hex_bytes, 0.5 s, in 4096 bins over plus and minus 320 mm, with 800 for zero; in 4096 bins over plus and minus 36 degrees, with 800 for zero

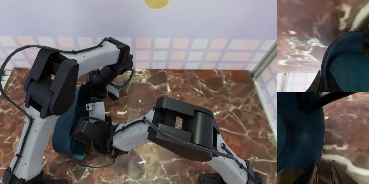R -153 682 340, -33 50 80, 94 13 30, 20. L -179 635 400, -61 78 -9, 13 -1 -99, 5. Camera 697, 2 84 55, 100 -3 0

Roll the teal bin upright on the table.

80A8727EB8087E67D3CB17FE80180280D80D814FFF
